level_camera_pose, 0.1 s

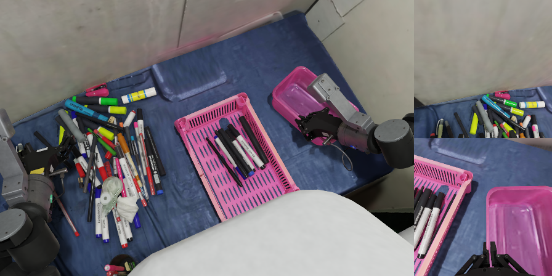R 226 828 347, -47 75 47, 72 0 70, 2. L -317 694 243, -21 61 76, 96 -3 29, 70. Camera 906, 0 94 34, 100 0 0
R557707337453575547572500570002 L421673311479561576596497529070

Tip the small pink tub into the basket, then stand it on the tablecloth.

R556714337453574548572500570000
